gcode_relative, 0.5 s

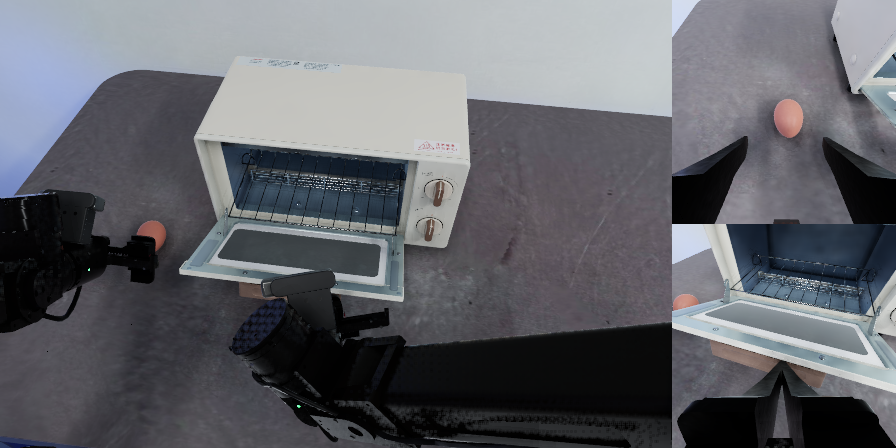R 266 75 90, 83 24 -51, 29 -96 1, 0. L 332 352 68, 75 -1 -66, -2 -100 0, 76. Camera -39 1 611, 64 8 -77, 12 -99 0

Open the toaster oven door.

T1 G91 G1 X-8.8 Y-0.7 Z-46.8 A2.0 B-8.6 C-0.2 S0.0
T2 G91 G1 X0.0 Y0.0 Z0.0 A0.0 B0.0 C0.0 S76.6
